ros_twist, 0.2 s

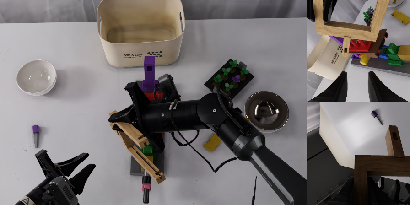R 314 61 260, 17 86 -48, -53 -33 -78, 14. L 245 137 195, 71 -64 -29, -62 -40 -67, 24. Camera -3 -4 968, 45 -1 -89, -3 -100 0

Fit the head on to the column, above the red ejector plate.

right_twist: {linear: {x: 0.041, y: -0.011, z: -0.011}, angular: {x: -0.54, y: -0.35, z: 0.14}}
right_gripper: {position: 0.000}
left_twist: {linear: {x: 0.056, y: 0.085, z: -0.060}, angular: {x: 0.05, y: 0.40, z: 0.58}}
left_gripper: {position: 0.023}
